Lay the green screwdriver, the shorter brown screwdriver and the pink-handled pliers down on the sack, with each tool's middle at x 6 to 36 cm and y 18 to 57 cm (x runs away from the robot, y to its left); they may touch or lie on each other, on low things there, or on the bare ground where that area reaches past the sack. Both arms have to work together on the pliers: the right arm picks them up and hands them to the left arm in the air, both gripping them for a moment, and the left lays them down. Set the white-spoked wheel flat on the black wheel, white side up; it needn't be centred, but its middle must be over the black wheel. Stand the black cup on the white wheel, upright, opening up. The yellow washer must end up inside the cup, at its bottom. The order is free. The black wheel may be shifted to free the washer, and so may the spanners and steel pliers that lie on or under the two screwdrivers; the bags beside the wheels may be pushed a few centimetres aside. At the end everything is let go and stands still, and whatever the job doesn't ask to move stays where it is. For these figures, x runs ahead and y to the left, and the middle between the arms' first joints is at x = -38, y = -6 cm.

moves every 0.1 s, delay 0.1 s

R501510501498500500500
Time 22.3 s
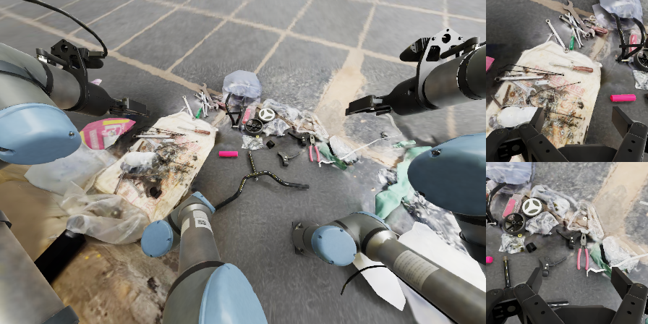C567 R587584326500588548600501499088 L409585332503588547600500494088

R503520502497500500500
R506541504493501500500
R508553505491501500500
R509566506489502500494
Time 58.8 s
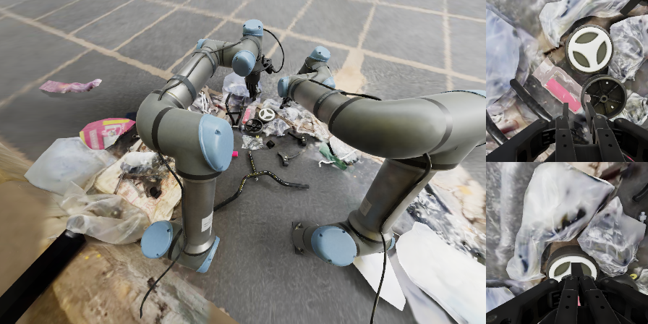C567 R555662409472596505484500401001 L513646411505600502536500407024

R499514503500496500500 L513553508501537497500
R499521504500495501500 L504558506500532497500
R500521504500495501500 L499552506500526497500
R500514503500497500500 L498530503500514498500
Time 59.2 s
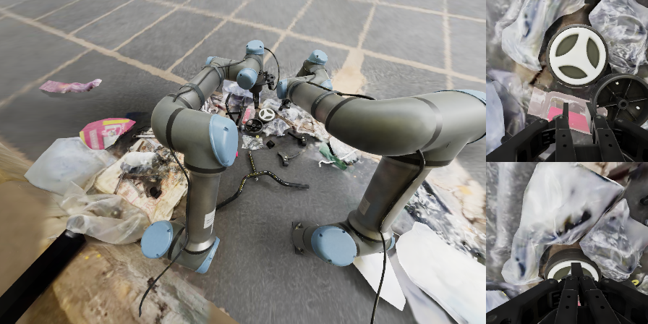C567 R555667410471596503489500401001 L517662413509600500499500400024

R500506502 L498513501500505499500
hold
hold
hold
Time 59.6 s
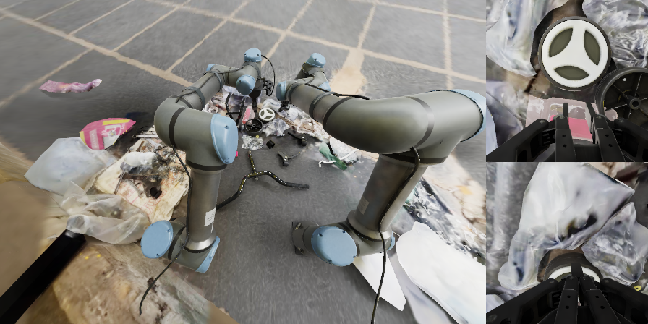C567 R555669410471596503491500400001 L516668413510599499491500400024

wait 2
R500512500 L501511501
R501524500 L503523501
R501529499 L503528501
R500524499 L503525499
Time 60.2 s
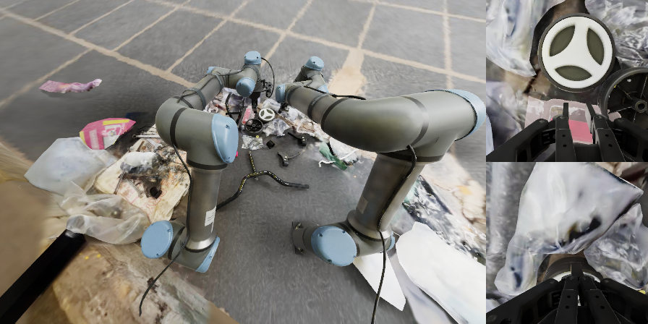C567 R555675411471596503491500400001 L517674414510599499491500400024

R499517499 L504518499
R497515499 L505516499
R497509499 L504510499
R499504499 L502505499
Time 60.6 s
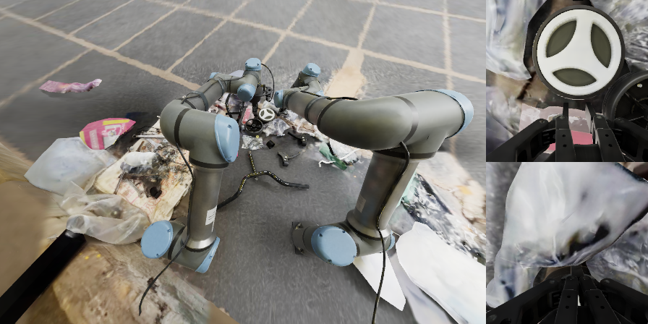C567 R554680411471596503491500400001 L518678414511599499491500400024

L501502499
L501502499
L501502499
hold
hold
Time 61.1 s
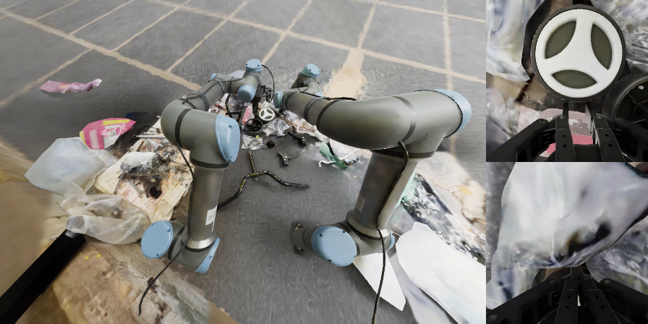C567 R554680410471596503491500400001 L518679414510599499491500400024

hold
hold
R500500500
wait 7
R497496500 L506496499
R497492500 L507492499
R497481500 L506481500
R497473501 L503473501
R497466501 L503464501
R498465501 L503461501
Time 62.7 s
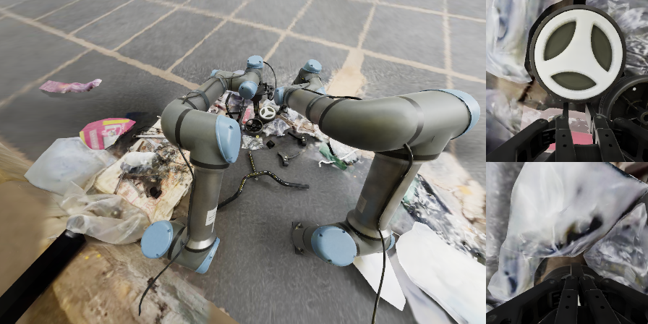C567 R554673410472596502490500400001 L519672413510599498492499400024

R498476501 L503472500
R498488501 L503484500
R497499500 L503494500
R497499500 L503495500
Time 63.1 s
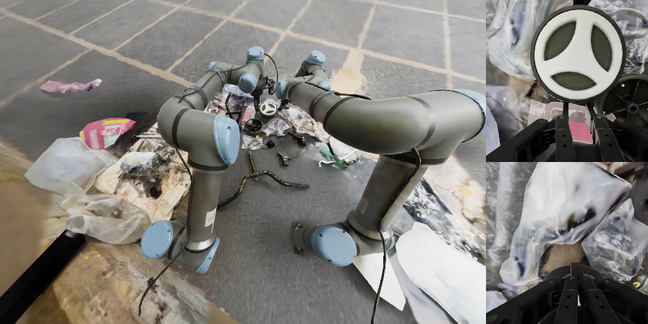C567 R554667410472596503490500400001 L519667414510599498492499400024

R497499500 L503495500
R497499500 L503495500
R497499500 L503495500
R497499500 L503495500
R497499500 L503495500
R497499500 L503495500
R497499500 L503495500
R497499500 L503495500
R497498503500494502500 L503494495501495498500
R498497505500488502500 L502494491501489497500
R497496505500484503500 L503492486501485496500
R497498502500484502500 L502492485501485496500
R496498500500488502500 L502492487501488497500
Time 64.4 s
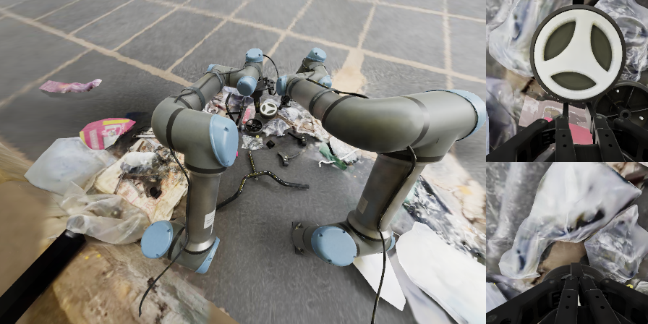C567 R554666412470595499504500400001 L519666410512599500505499400024

R496499499500489501500 L502493487501489497500
R496500498499489501500 L503494487501490497500
R496501498499487502500 L503494484501488497500
R496501498499491502500 L503494490501492498500
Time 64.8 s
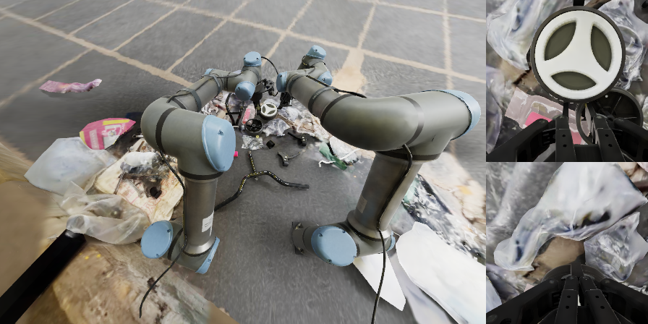C567 R553665411469595493521500402001 L519665404516599503521499402024

R494501498500492502500 L502494489501492498500
R492501497500491501500 L500495488501492498500
R490501496500488501500 L499495484501489497500
R491502496499490501500 L500495488501491497500
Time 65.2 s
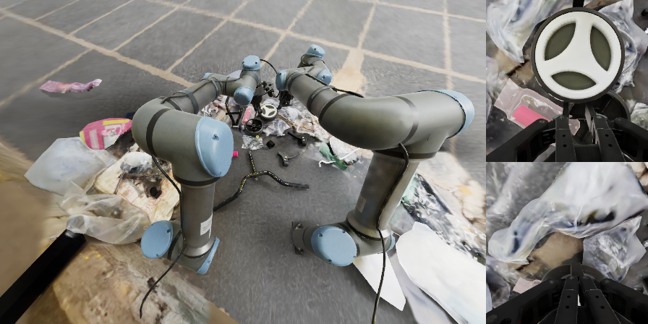C567 R552665411469594491530501405001 L519665400517598504530499405024

R490502496499491501500 L499495488502491497500
R488502496499490501500 L498495488502490498500
R485501496499489502500 L496495486502489498500
R486501496499489502500 L496495487502490498500
